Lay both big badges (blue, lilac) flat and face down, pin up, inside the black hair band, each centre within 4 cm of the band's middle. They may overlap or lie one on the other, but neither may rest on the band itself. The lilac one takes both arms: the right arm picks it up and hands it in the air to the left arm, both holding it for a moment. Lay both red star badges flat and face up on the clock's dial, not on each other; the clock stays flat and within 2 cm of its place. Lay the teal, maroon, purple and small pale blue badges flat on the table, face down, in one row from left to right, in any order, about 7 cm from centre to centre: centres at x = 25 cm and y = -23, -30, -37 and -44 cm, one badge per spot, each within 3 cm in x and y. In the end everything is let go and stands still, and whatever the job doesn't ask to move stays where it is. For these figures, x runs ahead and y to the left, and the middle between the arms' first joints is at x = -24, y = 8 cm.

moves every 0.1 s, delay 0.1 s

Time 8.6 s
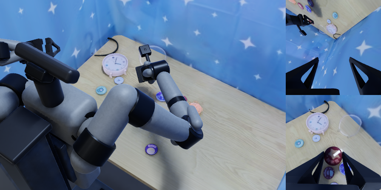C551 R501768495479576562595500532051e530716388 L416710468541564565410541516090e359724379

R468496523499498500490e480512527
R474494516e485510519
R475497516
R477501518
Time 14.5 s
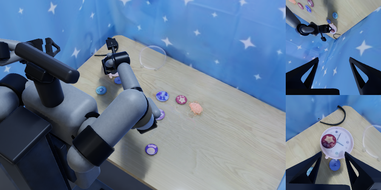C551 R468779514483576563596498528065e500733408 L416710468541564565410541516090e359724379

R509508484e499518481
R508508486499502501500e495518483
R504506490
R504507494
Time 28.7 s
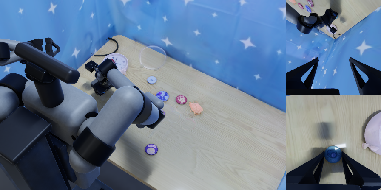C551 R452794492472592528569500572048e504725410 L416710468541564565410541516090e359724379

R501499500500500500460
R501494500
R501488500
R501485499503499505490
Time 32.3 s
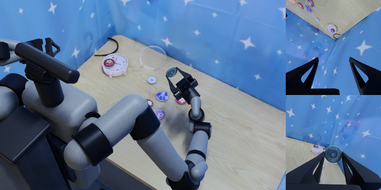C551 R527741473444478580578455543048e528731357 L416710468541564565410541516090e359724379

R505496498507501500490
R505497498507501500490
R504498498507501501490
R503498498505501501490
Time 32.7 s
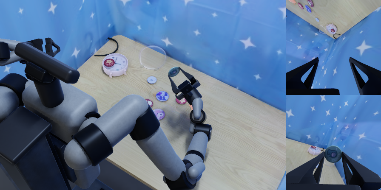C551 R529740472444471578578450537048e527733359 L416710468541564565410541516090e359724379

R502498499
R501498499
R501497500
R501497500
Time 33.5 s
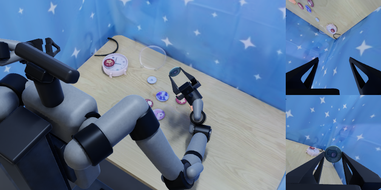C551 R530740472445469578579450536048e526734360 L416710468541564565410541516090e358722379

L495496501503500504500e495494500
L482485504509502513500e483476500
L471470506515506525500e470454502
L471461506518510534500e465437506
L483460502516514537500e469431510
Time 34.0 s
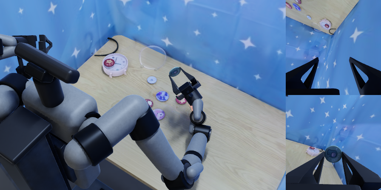C551 R530740472445469578579450536048e526734360 L406699471527561575404510527090e351710380

L493467499511515533500e478438512
L500479499505511522500e488457511
L502493499501505510500e495480506
L502500499500501503500
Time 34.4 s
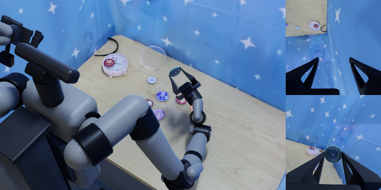C551 R530740472445469578579450536048e526734360 L404690471519560578411477540090e344693383

hold
hold
hold
hold
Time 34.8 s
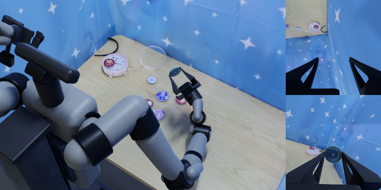C551 R530740472445469578579450536048e526734360 L405690471519560577411477540090e344691384

L499496501e499498501
L497486504504499501500e498493504
L494471508508497503500e496486507
L494454511511496504500e495478512
L497439510514496504500e494469516
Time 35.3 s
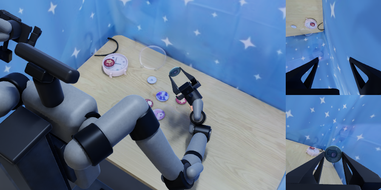C551 R530740472445469578579450536048e526734360 L403680473514554583411470534090e343686386

L503427507518497504500e496465517
L511416500520498503500e498461518
L520409490521499502500e501456519
L530403478523501502500e505453520
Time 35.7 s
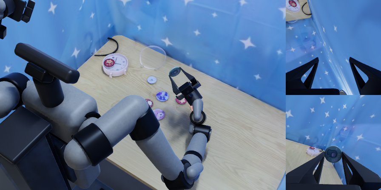C551 R530740472445469578579450536048e526734360 L405646473509529595411459521090e342672393

L539405465523504501500e509452519
L547409451522508499500e513452518
L551417438521510498500e517454516
L552429431518512497500e521455515
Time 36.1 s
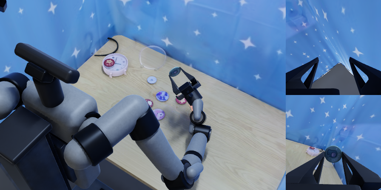C551 R530740472445469578579450536048e526734360 L421608454517497599411456514090e346654399

L552443425515514497500e523458513
L546454420513515497500e524462511
L540465420511516498500e525467508
L531475424509516498500e523472506
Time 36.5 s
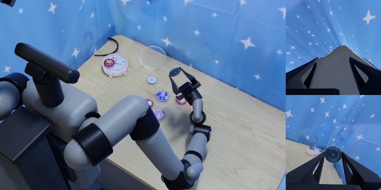C551 R530740472445469578579450536048e526734360 L439588422536477591413457523090e355639404

L524484435506514499500e521477505
L517490445504512500500e518481503
L512495462502508500500e514486502
L506498476502505500500e509492501
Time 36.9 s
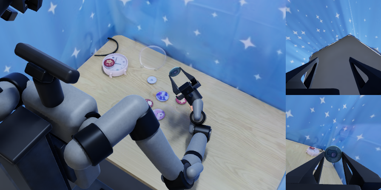C551 R530740472445469578579450536048e526734360 L446583401549471582417456534090e361632405

L502499488e503497500
L500499496
hold
hold
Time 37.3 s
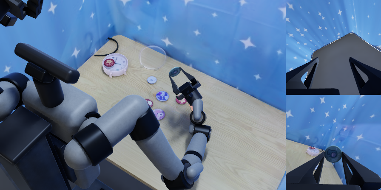C551 R530740472445469578579450536048e526734360 L446583398551470581418455535090e363630406

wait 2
L506503504496501501500e502498502
L521511519487504503500e508494510
L542524540473507506500e517490522
L561540560458509510500e527486536
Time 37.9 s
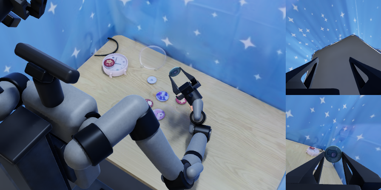C551 R530740472445469578579450536048e526734360 L453586403556484581421460546090e367629410

L573556569446509511500e536486547
L577570568438507510500e541492555
L577583564433504510500e545500562
L574593558429499510500e548510566
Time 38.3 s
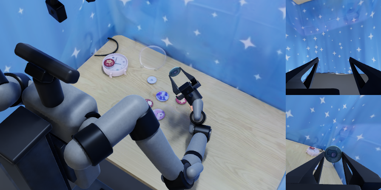C551 R530740472445469578579450536048e526734360 L483611429561554558430502571090e380627429

L569601550429493510500e548520566
L561607541432487511500e546530562
L552608530438484513500e543538556
L541605520445482514500e538542548
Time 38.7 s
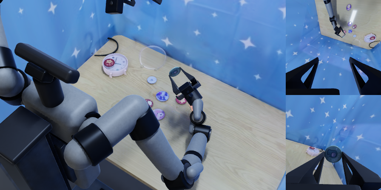C551 R530740472445469578579450536048e526734360 L507652447546589494417545532090e397635451

L531597511453482515500e532543539
L521584504463485514500e526539530
L515564499474489511500e519532520
L508539498484493507500e511520512
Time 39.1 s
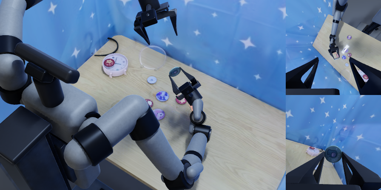C551 R530740472445469578579450536048e526734360 L516687450534583456406534490090e408649464

L504515498493497503500e505508505
L502502500
hold
hold
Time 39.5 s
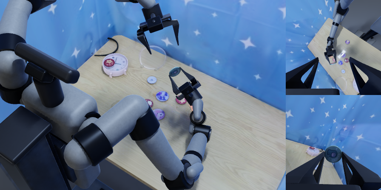C551 R530740472445469578579450536048e526734360 L517691450533581452406530486090e410653467

hold
L503500500e500502501
L507501501497498499500e504507504
L513500501493496499500e508516509
L518502504489493499500e512526513
L522504505484492500500e516535516
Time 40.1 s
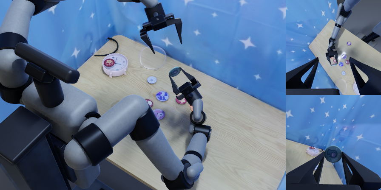C551 R530740472445469578579450536048e526734360 L522690450537577447407530478090e413658469

L525506507480491501500e519543516
L525507511476489501500e520551515
L524509514473488502500e519558512
L521513520469486503500e519564507
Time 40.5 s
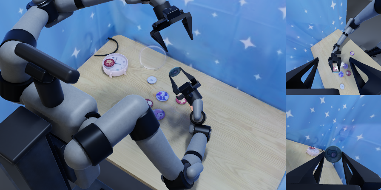C551 R530740472445469578579450536048e526734360 L532690455547558433413519455090e420676474

L518518525465485504500e518569501
L513525530462485506500e516572495
L508532534460486507500e514572487
L502539535457486507500e512570481
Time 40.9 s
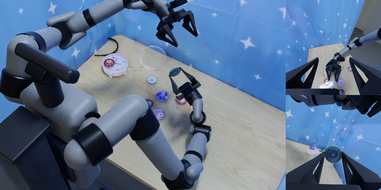C551 R530740472445469578579450536048e526734360 L538697467560524424425485436090e426702472

L496547534456487507500e508567475
L490554531456488507500e506562470
L485557526457489507500e505556467
L482558520459491506500e504549465
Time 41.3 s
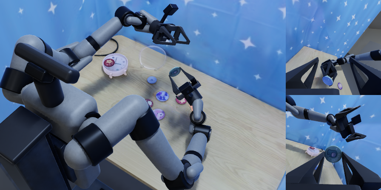C551 R530740472445469578579450536048e526734360 L534716481573487433441440446090e429725463

L482557515463492505500e503541466
L482552509468494504500e502533469
L484544504474495503500e502525473
L487532502480496502500e501518479
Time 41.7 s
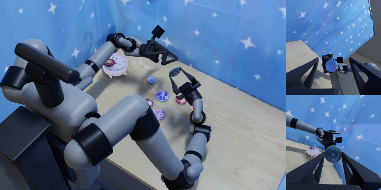C551 R530740472445469578579450536048e526734360 L527736486581466452449418473090e430739452

L492520500488498501500e501510487
L497508500496499500500e500504495
hold
hold
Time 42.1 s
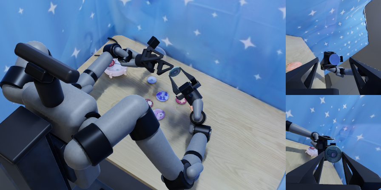C551 R530740472445469578579450536048e526734360 L525741486582462457451415482090e430743447

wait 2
L503499492500500500489
L506499484500500500489
L508500481499500500495
L505503486
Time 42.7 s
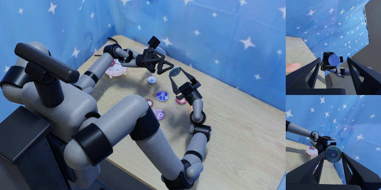C551 R530740472445469578579450536048e526734360 L527740482582462458451415480078e431744444

L504502489
L504500490
L505500488
L504500489
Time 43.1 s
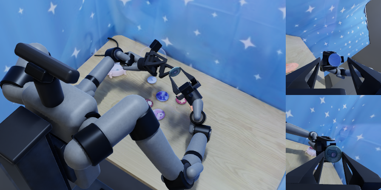C551 R530740472445469578579450536048e526734360 L528741479582461458450415481078e432746441

L503501491
L503500491
L503500491
L503500491
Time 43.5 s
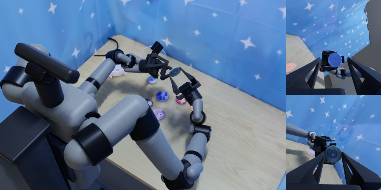C551 R530740472445469578579450536048e526734360 L529741477582462458451415481078e432747439

L502501493
L501501495
L501501497
L501500497
